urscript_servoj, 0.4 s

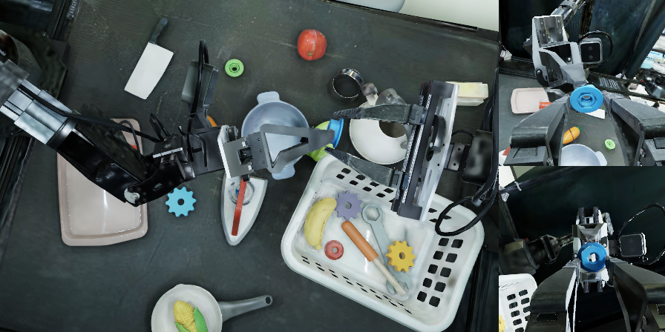R joints -23 13 20 -57 -63 -31, 45 75 294, -45 88 14, 28 -1 96, 25. L joints 13 -31 58 25 -30 -37, 38 92 296, 0 -100 0, -96 0 27, 33. Camera 171 14 753, -16 -3 -99, -23 97 1
servoj([-0.4043, 0.2220, 0.3573, -1.0007, -1.1010, -0.5374]) # right
rq_move(147) # right
servoj([0.2191, -0.5348, 1.0070, 0.4387, -0.5223, -0.6533]) # left
rq_move(115) # left

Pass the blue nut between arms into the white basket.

rq_move(58) # right
rq_move(128) # left
